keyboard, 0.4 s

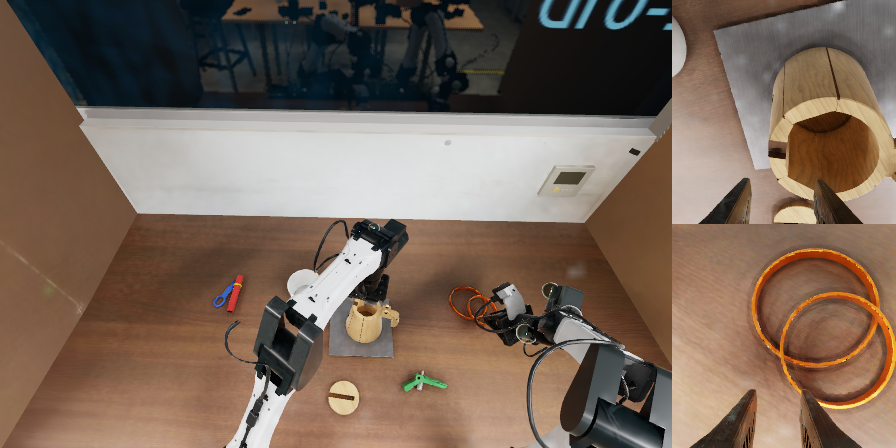R 411 817 396, -34 76 55, 89 7 45, 20. L 63 736 409, -9 99 7, 97 11 -24, 30. Camera 889, 1 75 66, 100 -1 0

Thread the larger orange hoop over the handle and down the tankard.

R> a7 f17 w15 l1 x1
